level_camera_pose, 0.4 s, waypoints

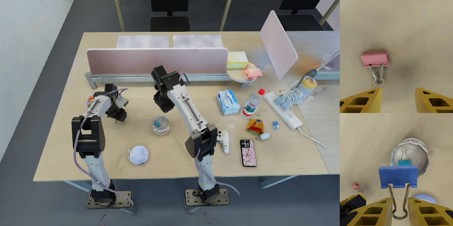R -25 754 493, -14 98 16, 65 22 -73, 14. L -277 923 534, 5 99 15, 94 0 -35, 32. Camera 979, 1 85 52, 100 -1 0
R494688373486598516565522427014 L431731383505599515594500465032

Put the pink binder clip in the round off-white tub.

R490712374494600494569500428007 L424733386505599515595500468034
